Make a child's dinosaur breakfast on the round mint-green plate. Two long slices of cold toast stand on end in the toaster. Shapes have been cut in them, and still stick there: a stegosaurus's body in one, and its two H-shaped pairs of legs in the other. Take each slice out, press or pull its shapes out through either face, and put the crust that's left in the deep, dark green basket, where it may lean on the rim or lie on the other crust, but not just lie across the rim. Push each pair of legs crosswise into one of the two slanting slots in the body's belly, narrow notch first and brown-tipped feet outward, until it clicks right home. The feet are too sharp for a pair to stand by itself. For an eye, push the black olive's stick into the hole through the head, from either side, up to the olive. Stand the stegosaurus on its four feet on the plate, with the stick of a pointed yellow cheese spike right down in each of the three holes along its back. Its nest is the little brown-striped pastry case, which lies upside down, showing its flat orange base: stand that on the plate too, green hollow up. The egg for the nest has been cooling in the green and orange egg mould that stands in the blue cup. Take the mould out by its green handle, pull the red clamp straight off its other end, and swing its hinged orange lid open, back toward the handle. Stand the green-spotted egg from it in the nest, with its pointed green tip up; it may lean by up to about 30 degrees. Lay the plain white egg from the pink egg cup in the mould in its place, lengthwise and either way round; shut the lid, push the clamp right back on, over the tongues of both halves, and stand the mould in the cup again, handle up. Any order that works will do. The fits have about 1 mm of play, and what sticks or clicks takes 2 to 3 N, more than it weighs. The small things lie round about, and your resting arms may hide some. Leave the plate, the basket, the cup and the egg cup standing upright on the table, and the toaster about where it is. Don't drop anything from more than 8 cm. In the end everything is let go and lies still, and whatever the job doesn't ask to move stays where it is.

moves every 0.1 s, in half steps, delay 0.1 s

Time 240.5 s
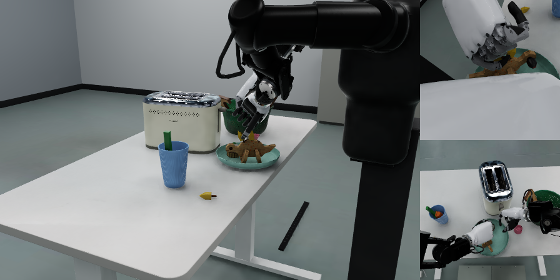C518 R537579553507561421407533517030e611508608 L529589533472596499523508597014e521506453

hold
hold
hold
L503504501
L504506500
L504508500
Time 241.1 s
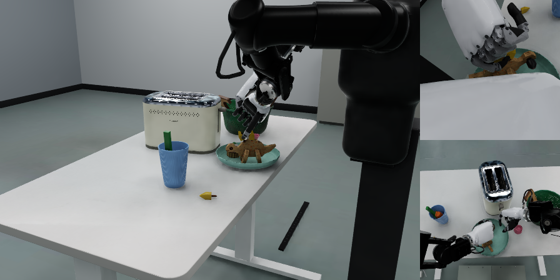C518 R537579553507561421407533517030e611508608 L529589533472596499523507597014e521506454

L504508498
L504508498
L504506500
L503506501
L503506501
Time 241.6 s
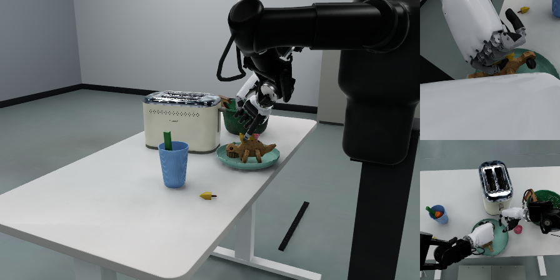C518 R537579553507561421407533517030e611508608 L530591533472596499522507597014e521507454

L504506498
L500500500
hold
hold
hold
